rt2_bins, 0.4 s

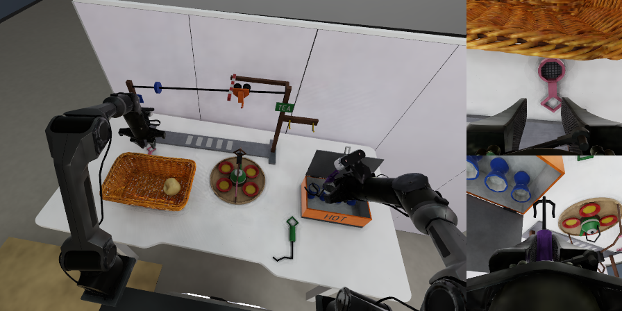R 295 -257 196, 48 41 -77, -61 79 4, 17. L 433 377 71, 9 0 -100, -11 99 -1, 37. Camera -95 -26 758, 62 8 -78, 17 -98 3

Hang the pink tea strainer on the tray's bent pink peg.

0 128 122 125 125 124 130 255 130 132 125 131 132 121 163
